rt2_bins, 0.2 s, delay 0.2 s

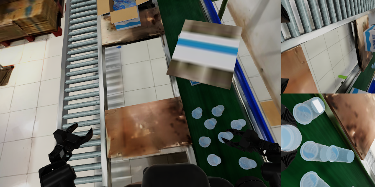R 237 -339 51, 43 56 -71, 77 -64 -3, 44. L 368 443 185, 76 -31 -56, -37 -93 1, 94. Camera 160 -2 1032, 38 12 -92, -9 -98 -16

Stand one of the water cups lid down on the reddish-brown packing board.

0 127 134 151 129 127 130 192 128 128 128 128 128 128 0
